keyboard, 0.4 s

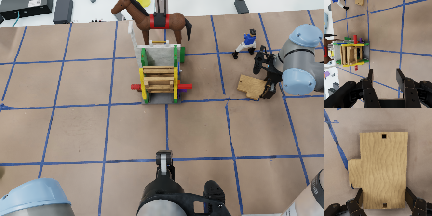R 387 784 422, 0 100 -1, 36 1 93, 76. L -12 480 67, 4 83 56, 3 56 -83, 45. Camera 791, -5 91 40, 100 5 0

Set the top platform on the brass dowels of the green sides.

R> r21 x40
